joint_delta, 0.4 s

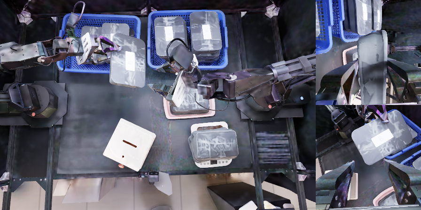R joints 14 -15 13 -45 46 66, -4 -16 345, 31 80 -51, 87 -45 -18, 52. L joints 21 -33 41 -7 21 -75, 112 114 279, 25 -83 -50, 1 -52 86, 46. Camera -208 -14 952, 20 -1 -98, -3 -100 1

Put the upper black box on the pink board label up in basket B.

R492429611579500568501 L771481506261689816455
